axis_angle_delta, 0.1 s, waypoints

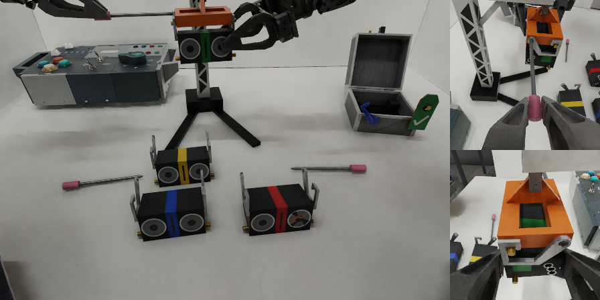R 360 5 187, -15 93 -35, 99 16 -2, 54. L 348 200 234, 16 -87 -46, -98 -19 1, 11. Camera -108 0 315, 79 2 -61, 1 -100 -2

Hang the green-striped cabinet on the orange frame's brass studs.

right position: 0.0 0.2 0.0; rotation: -0.26 0.71 0.65 0.4; gripper: 1.2
left position: 0.2 -1.2 0.1; rotation: -0.40 0.91 -0.03 1.1; gripper: 0.0
